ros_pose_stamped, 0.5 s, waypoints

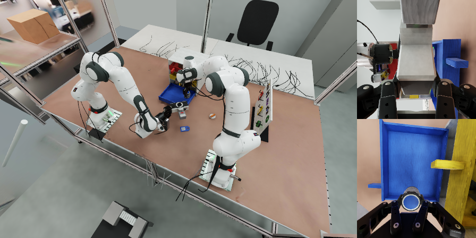R 461 -53 106, 0 0 -100, 100 -1 0, 57. L 233 -24 132, 96 -28 -3, -3 2 -100, 43. Camera -466 -403 1069, 53 25 -81, 43 -90 0
right_pose: {position: {x: 0.4607, y: -0.0533, z: 0.1057}, orientation: {x: -0.712, y: -0.703, z: 0.002, w: 0.000}}
right_gripper: {position: 0.0572}
left_pose: {position: {x: 0.2335, y: -0.0240, z: 0.1322}, orientation: {x: -0.428, y: 0.578, z: -0.553, w: 0.421}}
left_gripper: {position: 0.0433}

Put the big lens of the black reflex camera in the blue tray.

right_pose: {position: {x: 0.4661, y: -0.0507, z: 0.0777}, orientation: {x: -0.706, y: -0.708, z: -0.002, w: -0.004}}
right_gripper: {position: 0.0176}
left_pose: {position: {x: 0.2333, y: -0.0251, z: 0.1319}, orientation: {x: -0.428, y: 0.578, z: -0.553, w: 0.421}}
left_gripper: {position: 0.0030}
